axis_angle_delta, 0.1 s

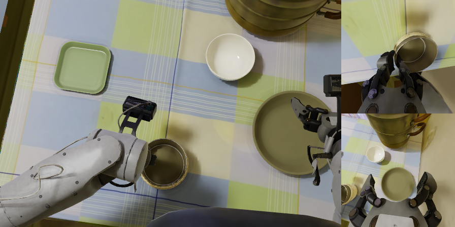R 458 -235 222, 80 14 -58, 16 -99 -1, 121. L 318 128 70, 16 -9 -98, -15 -99 7, 2. Camera 185 44 1048, 24 3 -97, 12 -99 0

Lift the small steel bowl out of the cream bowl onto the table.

left position: 0.0 0.1 2.3; rotation: 0.05 0.99 -0.15 0.3; gripper: 0.0
